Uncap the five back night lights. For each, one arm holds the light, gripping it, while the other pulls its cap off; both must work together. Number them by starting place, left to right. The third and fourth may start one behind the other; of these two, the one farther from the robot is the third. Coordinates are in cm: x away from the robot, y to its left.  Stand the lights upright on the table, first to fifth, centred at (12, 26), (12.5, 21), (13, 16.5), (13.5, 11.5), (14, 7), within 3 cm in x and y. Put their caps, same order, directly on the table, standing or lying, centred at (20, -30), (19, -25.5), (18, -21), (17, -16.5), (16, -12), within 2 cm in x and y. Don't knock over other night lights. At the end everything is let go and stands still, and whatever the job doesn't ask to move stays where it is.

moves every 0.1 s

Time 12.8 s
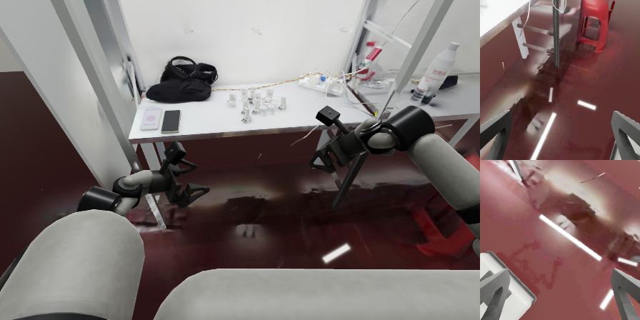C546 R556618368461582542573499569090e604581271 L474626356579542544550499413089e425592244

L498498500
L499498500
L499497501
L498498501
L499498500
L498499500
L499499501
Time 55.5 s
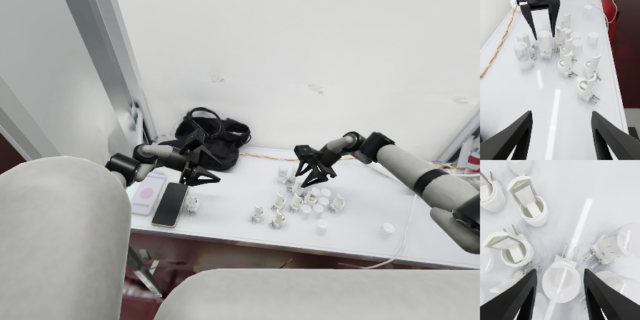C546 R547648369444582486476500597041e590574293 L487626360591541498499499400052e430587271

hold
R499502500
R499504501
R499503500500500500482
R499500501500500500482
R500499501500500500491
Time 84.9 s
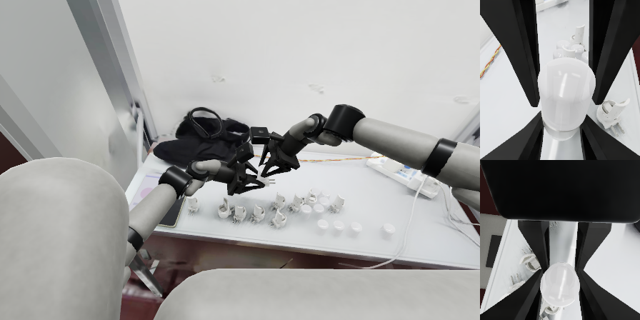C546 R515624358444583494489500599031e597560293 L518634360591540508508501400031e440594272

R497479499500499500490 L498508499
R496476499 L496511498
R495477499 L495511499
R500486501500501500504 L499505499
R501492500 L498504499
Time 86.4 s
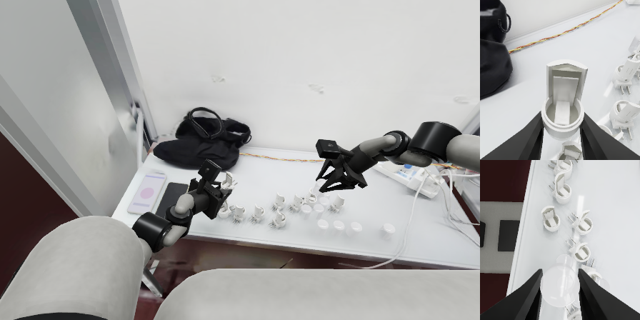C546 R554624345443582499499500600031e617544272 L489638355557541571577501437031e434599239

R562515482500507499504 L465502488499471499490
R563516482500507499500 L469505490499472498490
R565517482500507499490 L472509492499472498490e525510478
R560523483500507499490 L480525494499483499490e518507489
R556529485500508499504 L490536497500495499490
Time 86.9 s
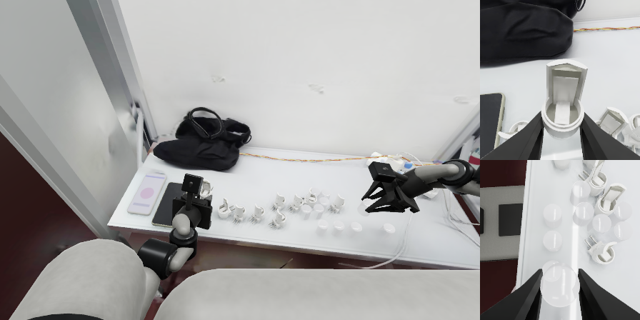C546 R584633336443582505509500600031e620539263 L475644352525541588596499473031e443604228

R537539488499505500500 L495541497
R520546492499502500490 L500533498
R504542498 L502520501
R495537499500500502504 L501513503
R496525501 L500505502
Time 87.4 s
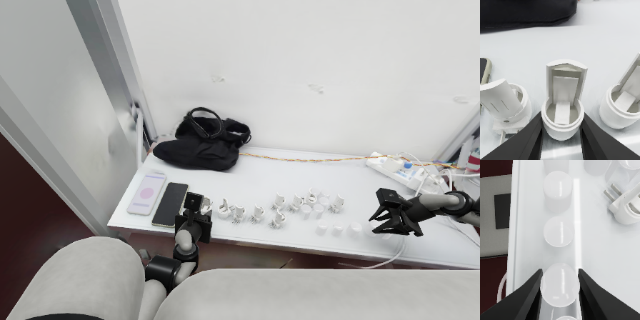C546 R592653333443582506512502599031e619551264 L474659351525543587596499473031e447606229

R499517501501500500490
R499507502
R502501503501501499504
R500500503
R501500502501500500490e501503497
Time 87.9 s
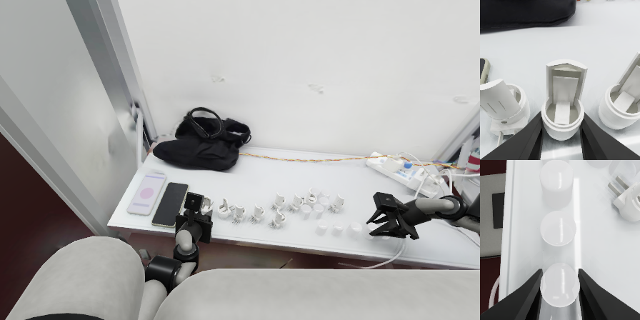C546 R593655333443582507513501599031e618554265 L474659351525542587596499473031e447606230

hold
R500501498500500500504
hold
R500500500500500500490
hold
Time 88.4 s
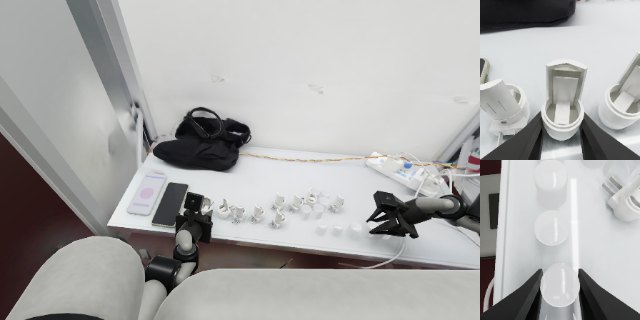C546 R593656334443582508513500599031e619555264 L475659351525542587596499473031e447606230

R500499500500500500504
hold
R500499501500500500490
R501499501500500500531 L500499500500500500514
R502499501500500499532 L500499500500500500511
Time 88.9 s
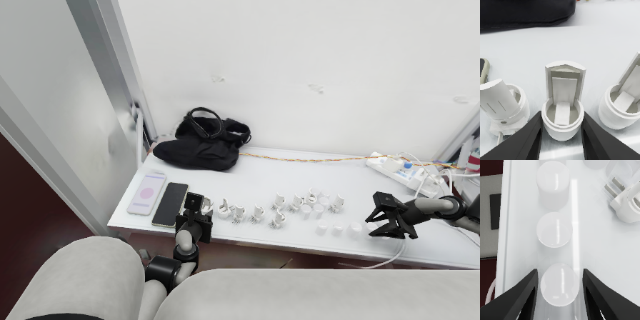C546 R592656334443582507512500599048e619555264 L475659351525542587596499473037e447606230

R501499500500500499522 L500500500500500500507
hold
hold
hold
hold
R500489500 L497490489
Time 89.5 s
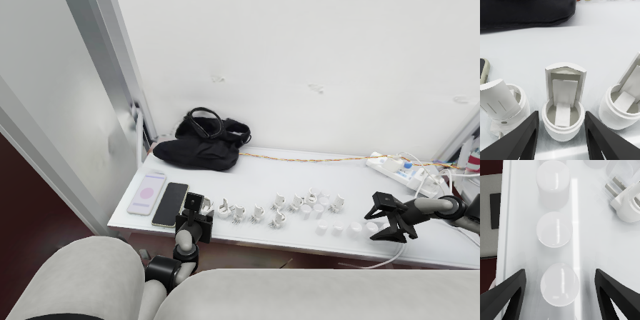C546 R592655333443582507512500599061e619554264 L475658351526541587596499472041e446605229

R500479500 L493481477
R503468501 L492464473
R503463502 L494458474
R503457501 L497459483
R502453501 L498472487
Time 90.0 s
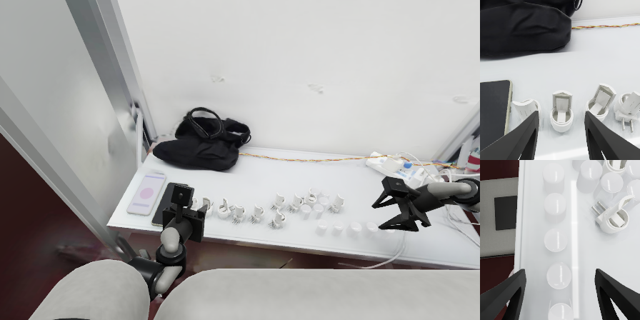C546 R592639334444582507512499599061e621542262 L472639342526540588596499472041e440600218

R503462500 L498491490
R503473500 L499498495e491493499
R501487498 L499500497e492495502
R499496498 L499499498
hold
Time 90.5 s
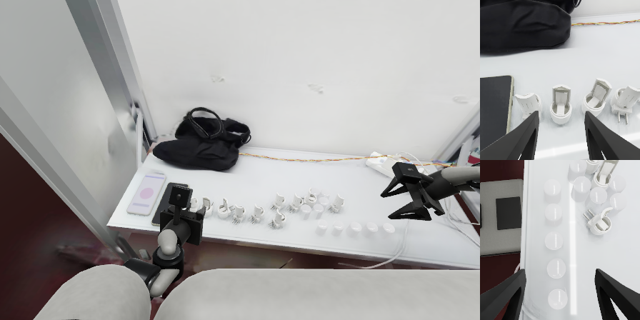C546 R593629334445583508512498599061e621533260 L472638340526542587596499472041e438598217

hold
hold
hold
hold
hold
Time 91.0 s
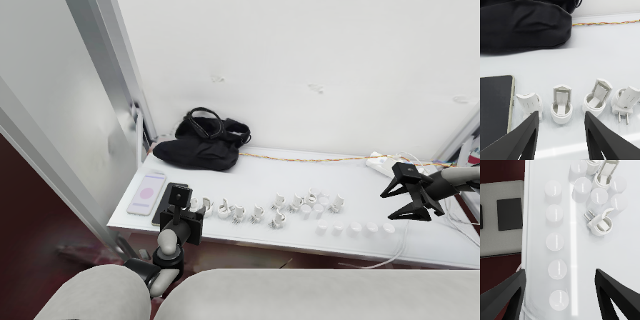C546 R593629334444583508512499599061e621533260 L471638340526542587596499472041e438598217

hold
hold
hold
hold
hold
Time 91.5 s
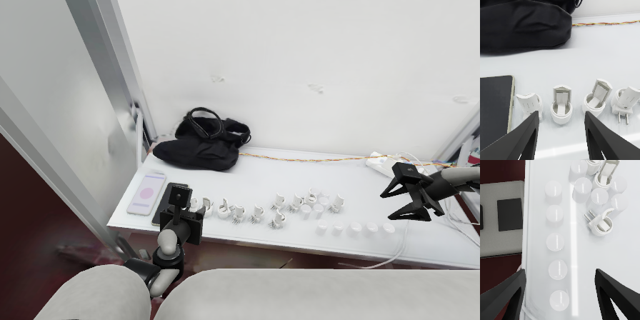C546 R593629334444582508512499599061e621533260 L471638340526542587596499472041e438598217

hold
hold
hold
hold
hold
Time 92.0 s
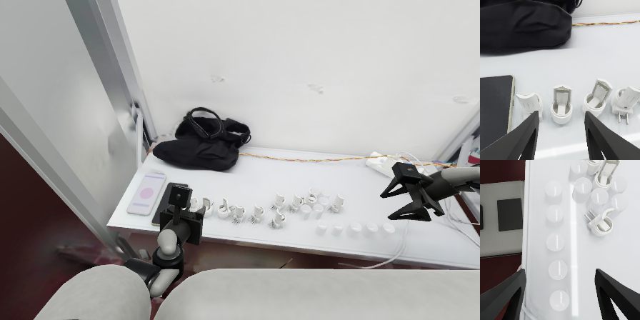C546 R593629334444582508512499599061e621533260 L471638340526542587596499472041e438597217

done
